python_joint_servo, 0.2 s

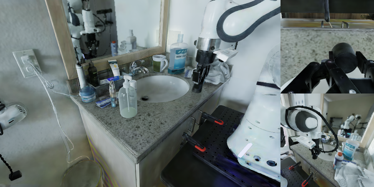R joints 11 -47 -38 -173 -33 128 5, 266 -87 78, 0 1 -100, 2 100 1, 43. Camera 49 535 379, 61 -61 -50, -71 -70 -1
arm.servo_j([0.190, -0.813, -0.655, -3.014, -0.580, 2.230, 0.085])
arm.gripper.move(0.043)

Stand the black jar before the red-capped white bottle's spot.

arm.servo_j([0.181, -0.823, -0.651, -3.024, -0.581, 2.232, 0.083])
arm.gripper.move(0.002)
